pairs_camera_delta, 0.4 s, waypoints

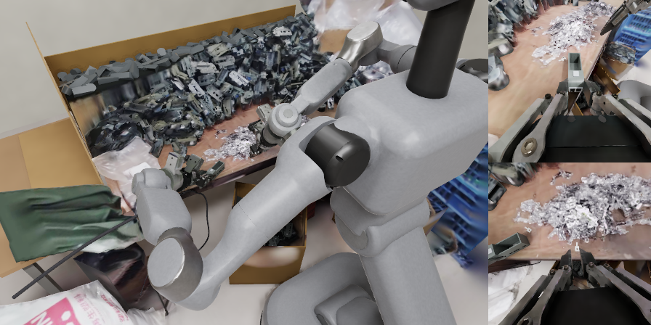R 33 -25 1169, -29 33 90, 83 -39 41, 17. L -119 42 1123, 46 -8 88, 83 40 -39, 25. Camera 853, 0 -70 -71

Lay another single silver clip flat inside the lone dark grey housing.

R: position x=+4 y=+1 z=+7 rotation rx=+0.6 ry=+6.1 rz=+5.2 grip=+1 | L: position x=+0 y=+0 z=+0 grip=-8
